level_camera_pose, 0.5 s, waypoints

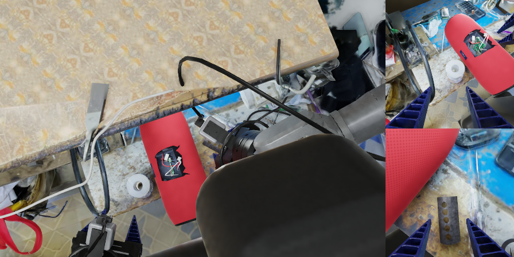R 66 1074 138, -38 89 24, 52 -1 85, 56. L -145 957 -21, 14 66 74, 98 1 -20, 57. Camera 1107, 0 99 16, 100 0 0
R517768284462589524552499585056 L464739245514566574598501480057

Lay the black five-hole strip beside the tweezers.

R514774286462590524551499586056 L464739245514566574598501480056
